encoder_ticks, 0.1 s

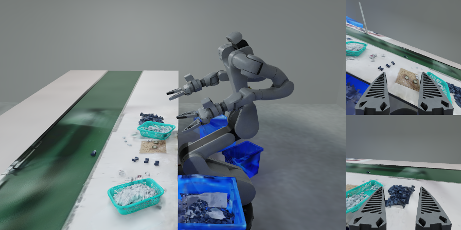R joints -142 3 8 -166 4 -24 7, 221 -249 181, 94 2 -35, 2 -100 0, 119. L joints 141 -17 -10 -167 -16 31 -12, 213 255 165, 93 -1 -38, 11 -95 31, 119. Base. Camera 464 1863 815, -12 -93 -34, -99 13 0
428,2088,2135,156,2089,1776,2130,119,3649,1851,1939,151,1864,2406,1910,119,0,0,2048

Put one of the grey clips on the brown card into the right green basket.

428,2088,2135,156,2089,1776,2130,119,3649,1851,1939,151,1864,2406,1910,119,9,1,2038
